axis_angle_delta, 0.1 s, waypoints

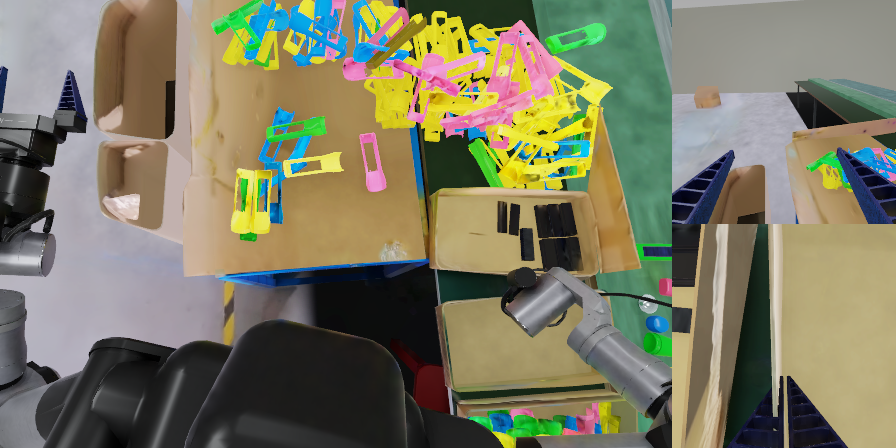R 272 -463 68, 10 -32 -94, -95 -30 0, 6. L 416 506 483, 99 15 7, 15 -99 -1, 103. Camera 177 -28 1015, 19 4 -98, 21 -98 0

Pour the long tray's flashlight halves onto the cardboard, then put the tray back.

right position: -0.2 -0.2 -1.0; rotation: 0.01 0.42 -0.91 0.2; gripper: 0.0
left position: 0.0 -0.1 0.0; rotation: 0.55 -0.52 0.66 0.1
